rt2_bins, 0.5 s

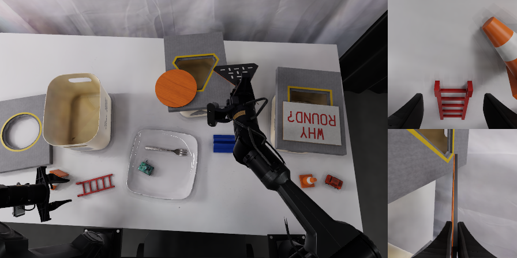R 460 -110 249, 89 -1 -46, 46 5 89, 5. L 159 434 49, 13 -44 -89, 95 30 -1, 60. Camera 148 3 859, 29 2 -96, 4 -100 -1

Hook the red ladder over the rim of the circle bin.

0 128 128 128 128 128 128 255 130 122 114 115 125 131 101
